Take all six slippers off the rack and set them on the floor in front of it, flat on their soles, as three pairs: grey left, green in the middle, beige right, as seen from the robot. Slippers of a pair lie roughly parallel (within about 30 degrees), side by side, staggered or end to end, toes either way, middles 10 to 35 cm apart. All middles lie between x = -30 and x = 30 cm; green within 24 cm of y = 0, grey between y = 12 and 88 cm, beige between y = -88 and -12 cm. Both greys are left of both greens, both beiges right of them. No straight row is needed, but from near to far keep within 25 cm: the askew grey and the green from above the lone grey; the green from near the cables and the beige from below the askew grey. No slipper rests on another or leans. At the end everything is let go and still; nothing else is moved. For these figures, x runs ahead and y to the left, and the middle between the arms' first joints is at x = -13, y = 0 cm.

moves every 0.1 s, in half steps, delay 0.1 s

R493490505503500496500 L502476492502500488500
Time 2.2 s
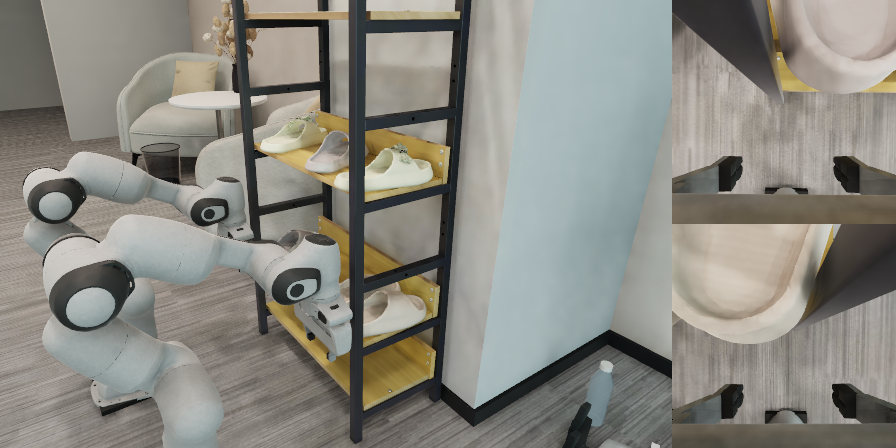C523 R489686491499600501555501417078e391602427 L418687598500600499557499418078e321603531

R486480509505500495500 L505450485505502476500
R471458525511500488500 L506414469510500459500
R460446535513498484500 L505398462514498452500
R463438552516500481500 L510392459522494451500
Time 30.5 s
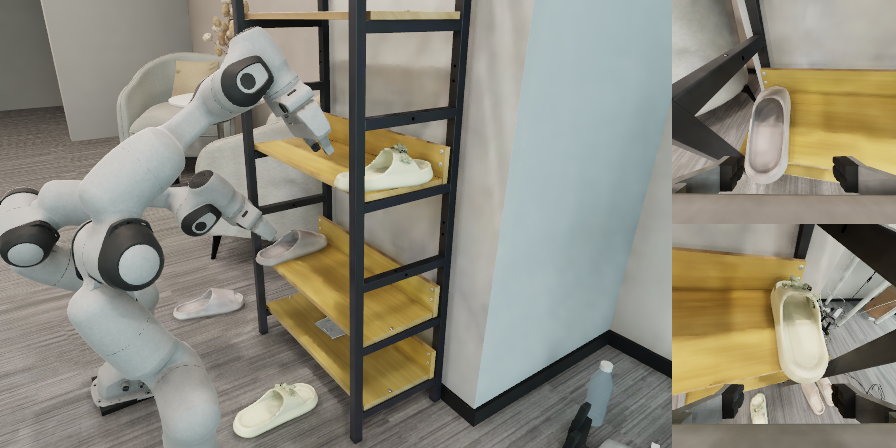C523 R494568523555584503532483407078e405597446 L450655590548573549567505426076e321612510

R539458551506502501500 L552502504512494500500
R524472531 L536504503506496499500
R502488509 L514502503
R495494505 L504502501
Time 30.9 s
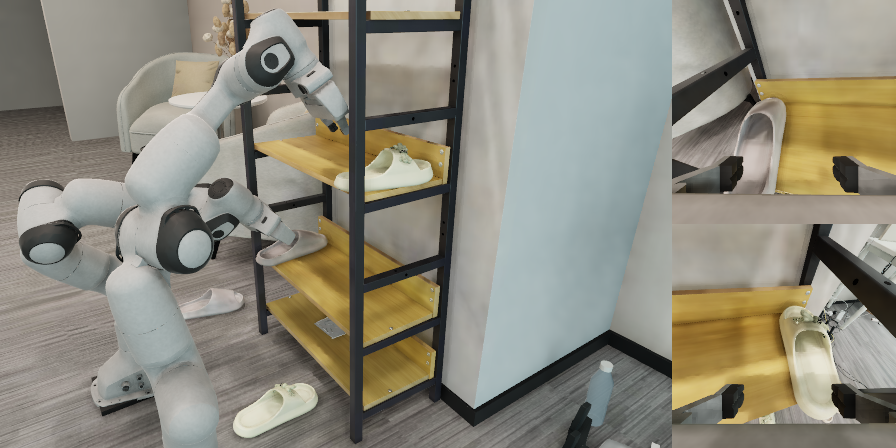C523 R500562530555584505531486406078e418595455 L457656591546570554569510429076e332609508

R496500501
hold
hold
hold
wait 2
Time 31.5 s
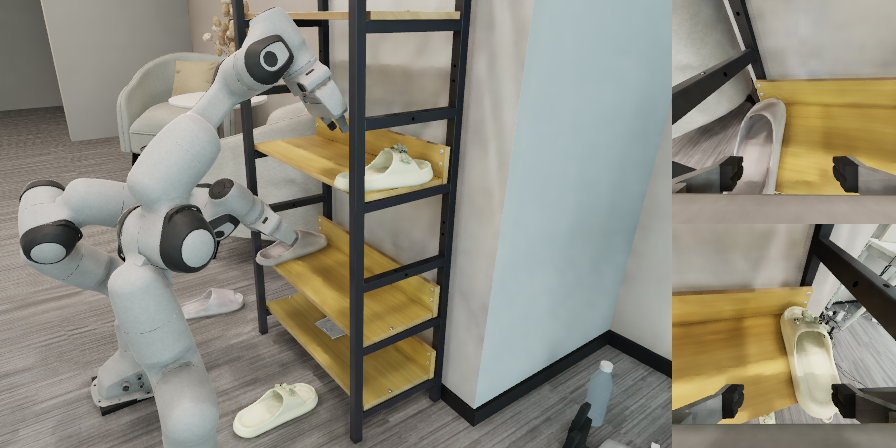C523 R500562530555584505531485406078e419595456 L457656590546570554570510429076e333609509

hold
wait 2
R515516507502498500500 L514516513
R532532514 L525532527
R551550520502498500500 L540550545
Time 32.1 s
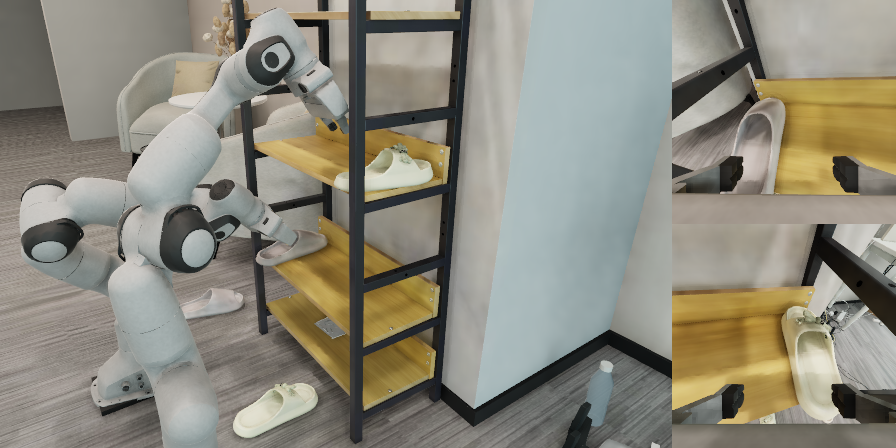C523 R503565532554584506532486406078e419595456 L459659592546570554569509429076e337607511

R555554523502496500500 L545550550
R555554521 L548550548500500502500
R558554516504498501500 L545552550
R547544509 L535542542
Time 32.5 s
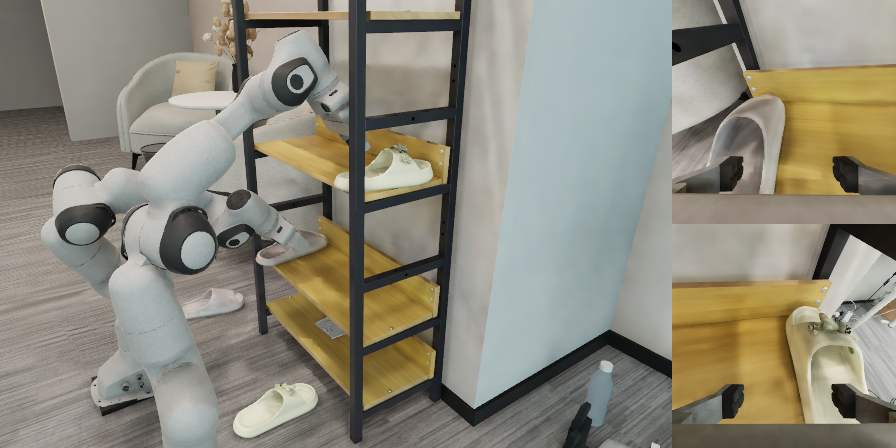C523 R514576536553584508534487407078e420595455 L468670602546571553569509428076e352602519

R538532505 L526532534
R520518502 L515518519
R514514503 L512512513
R506506499500500500460 L507506507502500500460
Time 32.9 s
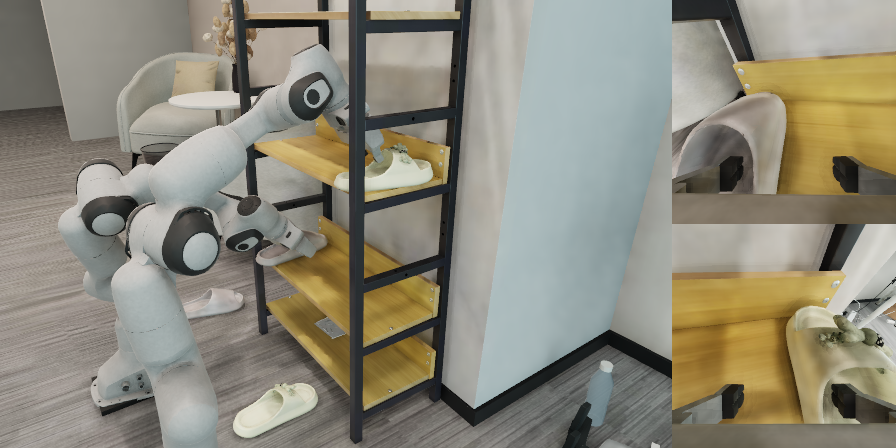C523 R520581537553584509534488407078e422595455 L471675607546571554569509428076e361600524

R502502500500500500460 L504500503502500500460
R500500500500500500460 L502498500500500500460
R500500500500500500460 L500498500500500500460
R500500500500500500481 L500500502500500500481
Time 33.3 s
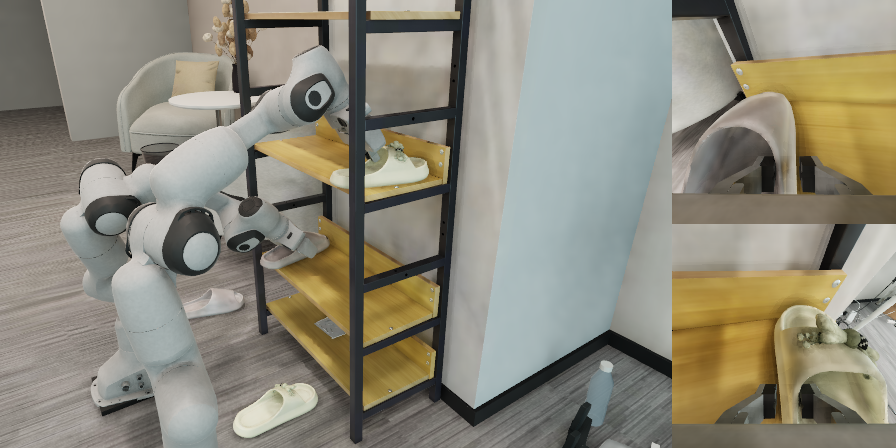C523 R520581537553584509534488407008e422595455 L472675607546571554569510428007e362600524

R500500500500500500492 L500500502500500500494
R500500500500500500493 L500500502500500500494
R500500500500500500493 L500500500500500500494
R492490500 L499490494
R485480503 L497480485
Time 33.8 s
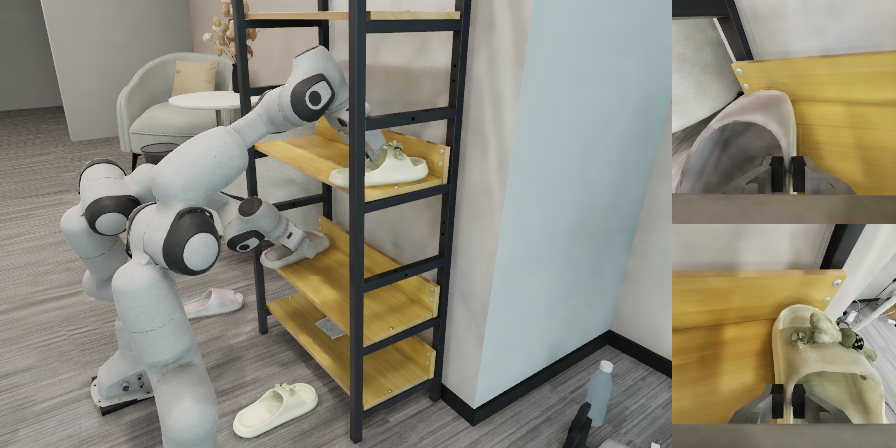C523 R520581537553584509534488407007e422595456 L472675607546571554569510428006e360600523

R468466508 L492464470
R461462511 L488458459
R474476507 L491474472
R494492501 L494494491
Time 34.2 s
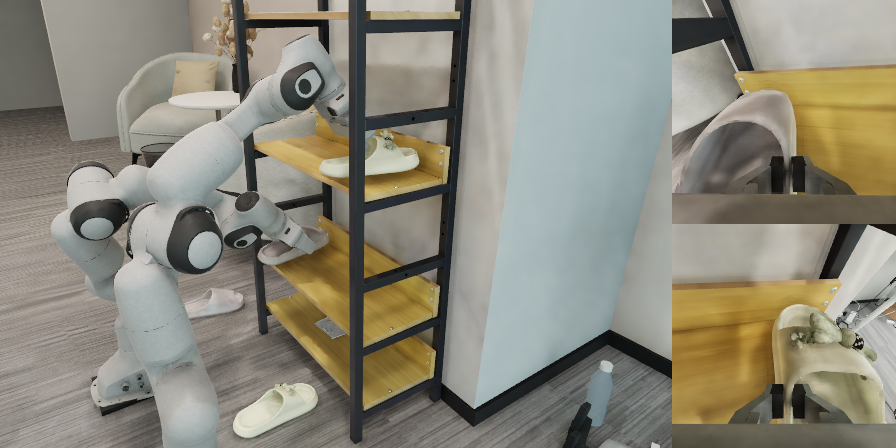C523 R513574539553584509535488407007e422595456 L471668601546571554569510428006e355601520

R506504501 L498506508
R504502503
hold
hold
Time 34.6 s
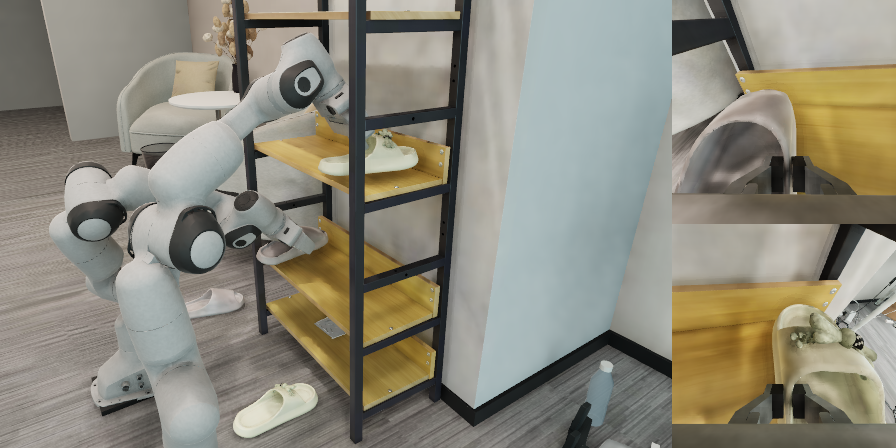C523 R514575539553584509534488407007e423595457 L470669602546571554569510428006e354601520

hold
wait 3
R473492493502504492493 L485492481496504501494
R447486488505510487493 L471484464494508501494
R402486479509518475493 L440472435485516501494
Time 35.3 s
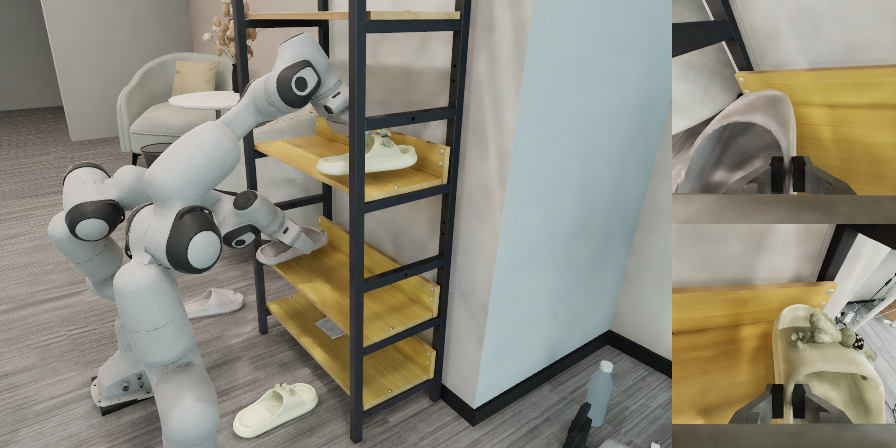C523 R509573538557582508530488406007e416596453 L468667598547572551567509426006e347602520

R385494475512522470493 L419466423479520502494
R379514474511522464493 L403466422473526505494
R383528475511522464493 L399466431473530505494
R390544478511522465493 L394474448471532504494
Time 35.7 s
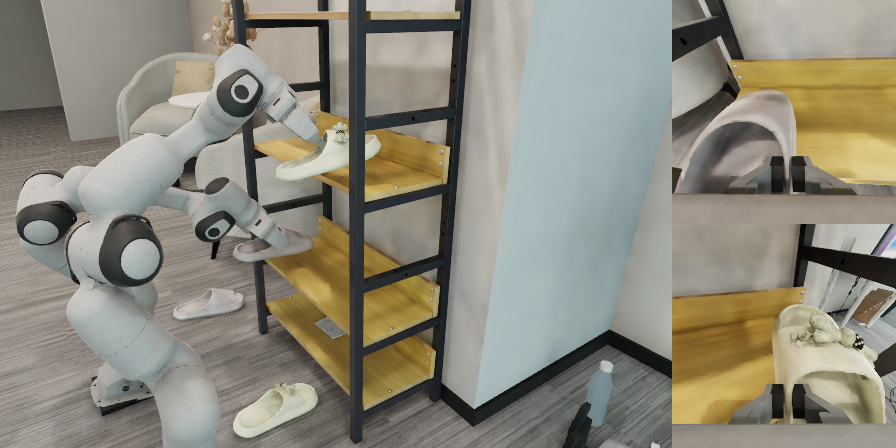C523 R487572533574567504514491401007e395599443 L453661585552579534556499417006e323607521

R392552481511520467493 L388478457469534504494
R399568484510516469493 L383486475468534506494
R407578488509514473493 L381490484468536508494
R420592494508508481493 L383506505469532510494
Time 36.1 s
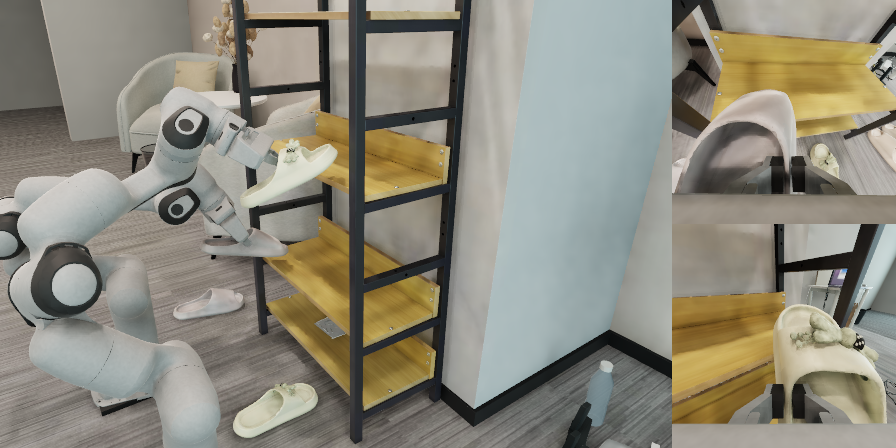C523 R462587529588547496497497400007e372612432 L427657577552585500533480408006e294624526

R427596500509504487493 L386514520473528511494e456560493
R440606506509496496493 L394530540480520510494e480540480
R447614510506494499493 L400538553484516509494
R456618516507488504493e479540461 L413548566489510506494
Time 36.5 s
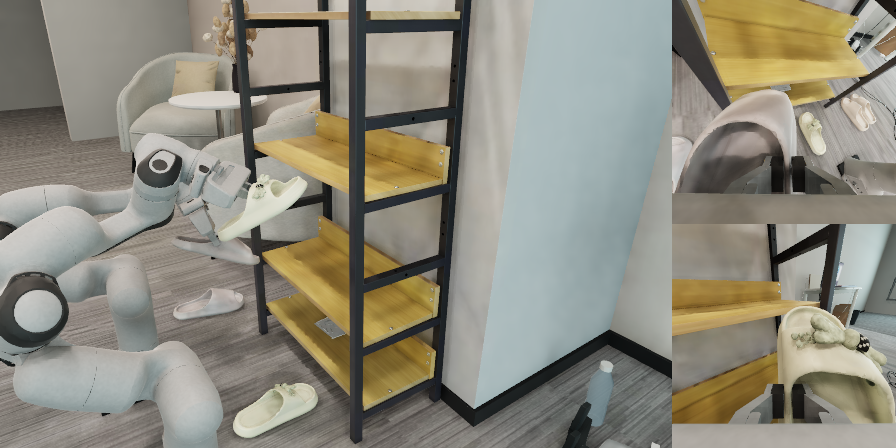C523 R449608530591542498497502400007e362623424 L405662584544587479521467408006e286634525

R460618518507486505494e487534463 L424552573491506502494
R467618522506482509494 L437556581496500499494
R471620525506480511494 L442558586498498498494
R474620527503478515494 L453558593504492493494
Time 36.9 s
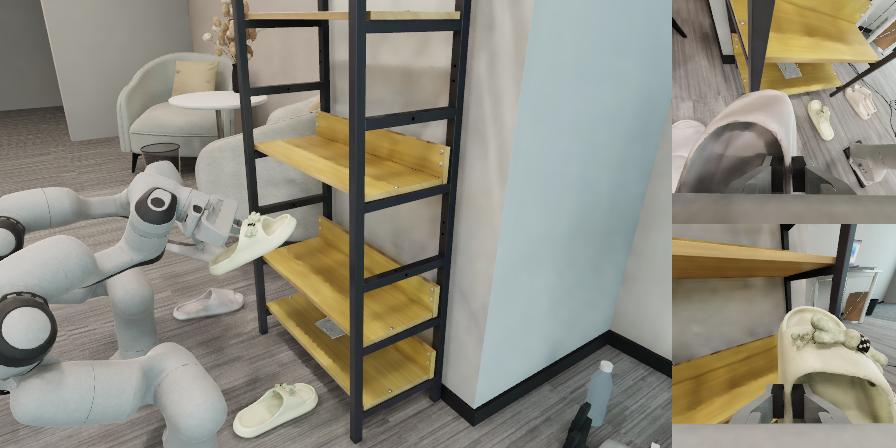C523 R442630534589545509507505400006e361628417 L392672598544587476520464409006e288633523

R476622528500478518494 L459560596506490489494
R474622529500478520494 L465564595511486488494
R473620531500480520494 L467568595513484488494
R472622529496482520494 L469568596514482489494
